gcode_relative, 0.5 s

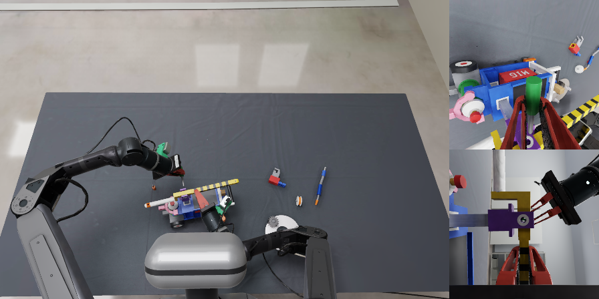R 391 39 224, 88 47 2, -1 -2 100, 12. L 461 94 230, 6 -51 -86, 16 -84 51, 12. Camera 65 -30 1208, 45 -3 -89, -3 -100 2

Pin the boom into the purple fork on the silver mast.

T1 G91 G1 X0.0 Y0.0 Z0.0 A0.0 B0.0 C0.0 S0.0
T2 G91 G1 X-4.3 Y-0.3 Z0.1 A-0.6 B0.7 C0.1 S0.0
